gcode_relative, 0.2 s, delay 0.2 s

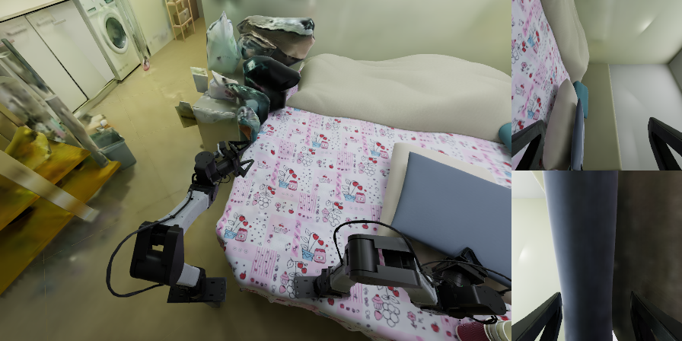R 47 -621 200, 70 -70 -11, -8 8 -99, 64. L 400 31 304, 59 -81 5, 0 6 100, 98. Camera -120 15 852, 62 -1 -78, -2 -100 0

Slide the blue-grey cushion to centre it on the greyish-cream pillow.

T1 G91 G1 X-0.2 Y-0.1 Z-0.3 A0.1 B-0.1 C0.1 S0.0
